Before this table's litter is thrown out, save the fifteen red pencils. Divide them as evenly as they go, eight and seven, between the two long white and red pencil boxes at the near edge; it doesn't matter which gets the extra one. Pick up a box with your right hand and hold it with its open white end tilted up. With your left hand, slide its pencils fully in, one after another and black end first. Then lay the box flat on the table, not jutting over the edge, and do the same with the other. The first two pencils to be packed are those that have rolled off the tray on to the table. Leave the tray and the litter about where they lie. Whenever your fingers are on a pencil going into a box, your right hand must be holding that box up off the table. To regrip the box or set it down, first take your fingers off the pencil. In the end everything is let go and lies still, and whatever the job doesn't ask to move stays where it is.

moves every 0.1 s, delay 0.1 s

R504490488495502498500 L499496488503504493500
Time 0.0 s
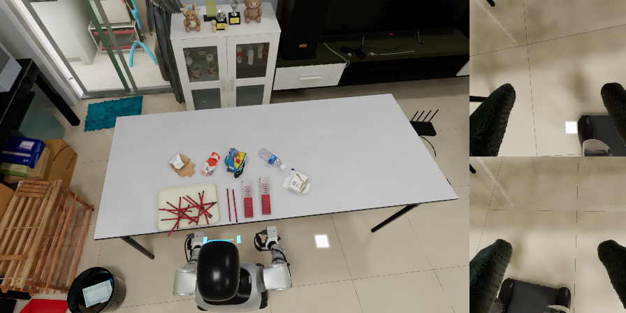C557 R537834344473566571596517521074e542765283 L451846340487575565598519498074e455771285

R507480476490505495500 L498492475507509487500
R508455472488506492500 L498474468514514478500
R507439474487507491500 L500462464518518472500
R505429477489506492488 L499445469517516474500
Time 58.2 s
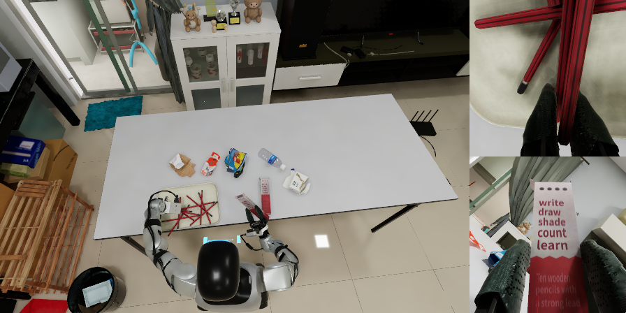C557 R517766354458450576573432496042e551759292 L416796361499596529491529405005e425738305

L508469502505503501500
L516456506512506500500
L536447513523512500500
L550444519530517500500
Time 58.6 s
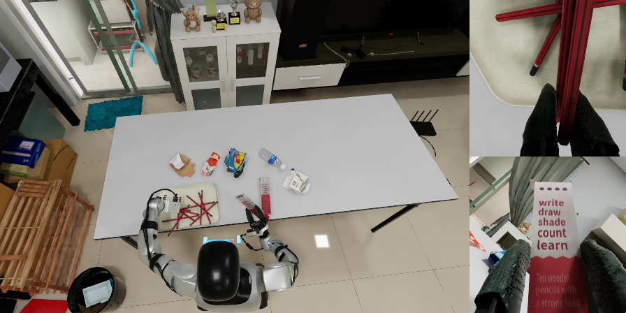C557 R517766354458450576573432496042e551759292 L418784362497592538484537409005e420735299

L556441520536519501500
L556437522538519501500
L552436521539518502500
L550435520539518502500
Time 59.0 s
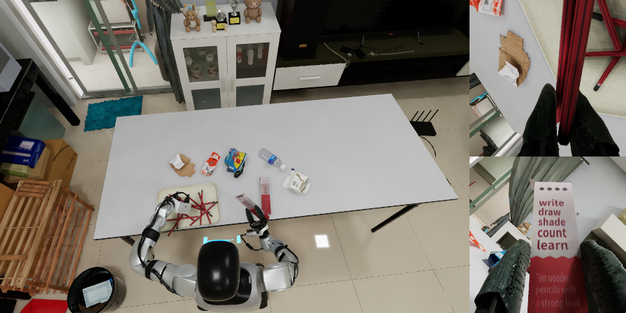C557 R517766354458450576573432496042e551759292 L434769367507573568466566433005e416732293

R495496501500502500490 L548435518538518503500
R490491502499505500490 L547435518538518503500
R485485504498509502490 L547435517539517503500
R481480506498512503490 L545435516539517503500
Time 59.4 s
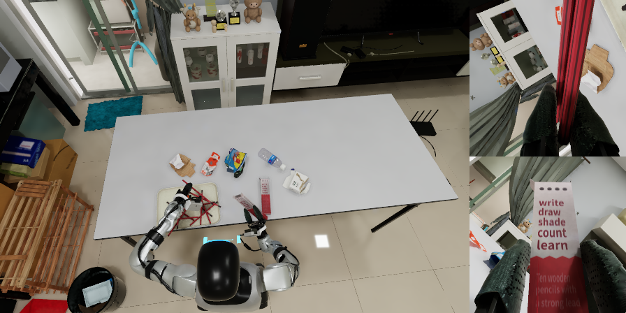C557 R514765354460451578573432495042e551760289 L452750374523539589453585475005e417733294

R481479506498512502490 L544436515539517503500
R484481506498511501490 L543439514538517504500
R489486505498508501490 L539446512534515504500
R492490503499506501490 L534452511530513504500e521505524
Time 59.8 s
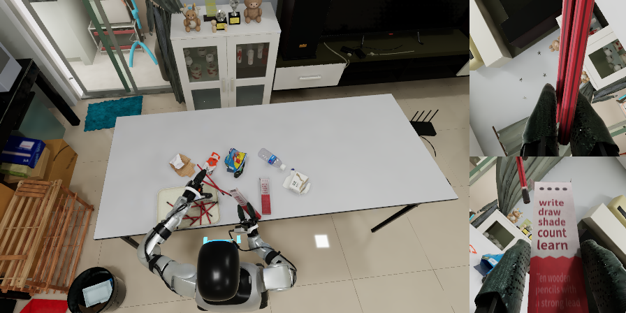C557 R508759356472452583573433487042e547763284 L469729381544499590450583525005e421736301

R495495501 L524464508523509503500e518504518
R497499500 L515471506517506501500
R498500499 L504478503511502500500
R498500499 L499486501506500499500
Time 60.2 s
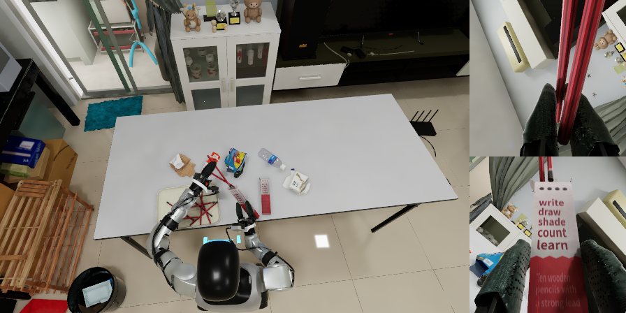C557 R507757357476453585573434484042e545764284 L479719384555480581452572550005e427737308

R498500499 L498491500503500499500
R498500499 L499491499
L498492499
L499491499
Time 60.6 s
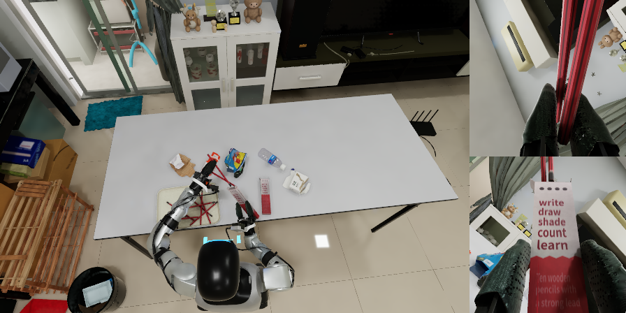C557 R507757357476453585573434484042e545764284 L479719385555479581452571552005e427737308

L499491499
L499494499
L500496499
L501498499
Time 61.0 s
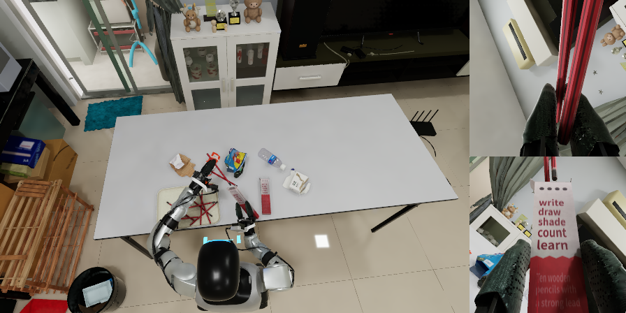C557 R506757357476453585573434484042e545764284 L478717384555476580453570553005e427737308

hold
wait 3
R508507498501496499490
R516513497502492498490
R524519495503488499490 L494506499496497500500
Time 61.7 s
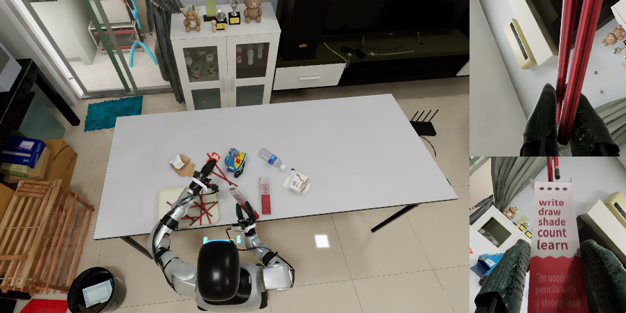C557 R507758356472453584573433486042e546763285 L479717384555476580453570553005e427737308

R527522495503487500490 L489512498492496499500
R524519496502489500490 L479525494484492498500
R518515497501492500490 L471534492478489497500
R511509498500496500490 L462544488471486496500
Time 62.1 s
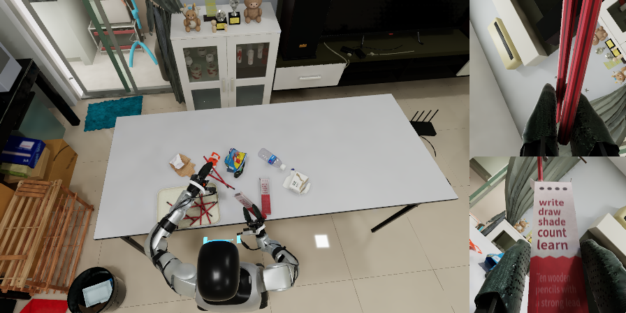C557 R515765354459450576573432494042e551760290 L471724382546490588448578536005e424737303

R508505500 L459548487468485495500
R505501500 L456552486465483494500
R504499501 L456553485465483494500
R504499502 L455555484464482495500
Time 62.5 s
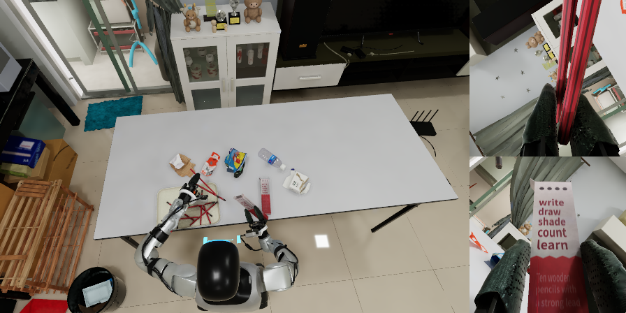C557 R516766354457450576573432496042e550760292 L458740378530520593449586498005e418736296

R504499502 L454556484464482495500
R503499502 L453557484464482495500
R502500501 L450559484463481495500
L450560482463482496500
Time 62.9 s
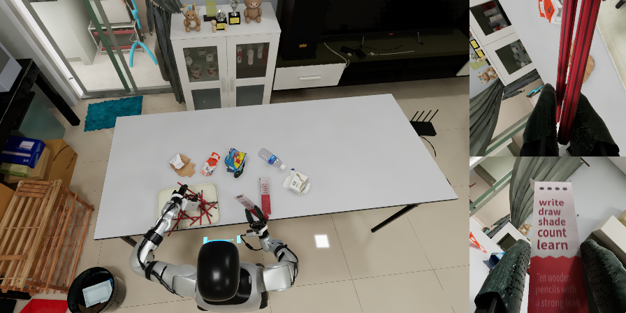C557 R516766354458450575573432496042e551759292 L440760371511560579462576448005e416734293

L450561481462482496500
L450561480462482496500
L449561479462481496500
L457563480469484497500
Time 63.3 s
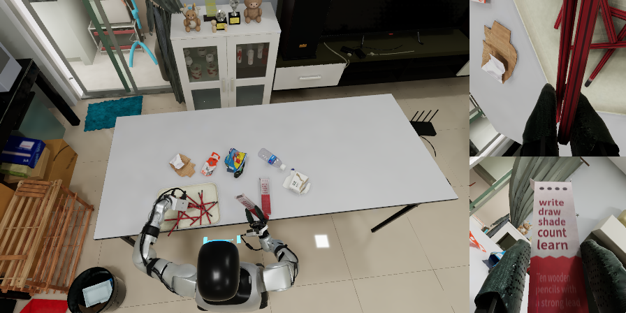C557 R517766354458450576573432496042e551759292 L426776367502585553478552418005e419735297

L465564481476488499500
L476547485485493501500
L483527490493496502500
L489512492497499502500
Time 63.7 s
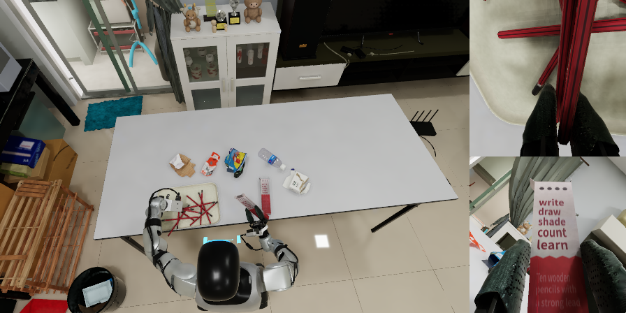C557 R517766354458450576573432496042e551759292 L418793362500595531491531405005e425738305

L494506495
L496505495498500501523
L496505495498500501523
L497504496498500501514
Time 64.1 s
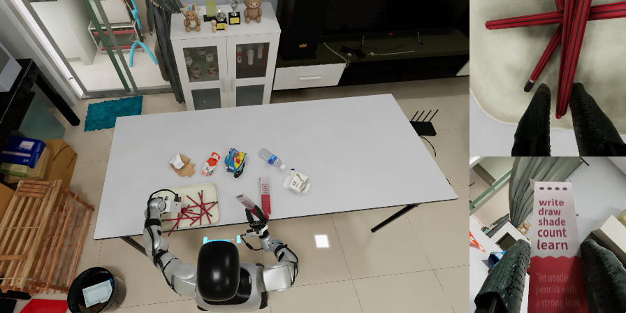C557 R517766354458450576573432496042e551759292 L417794362500595530491530405026e426739306

L497504496
L498503497
L499501498
hold
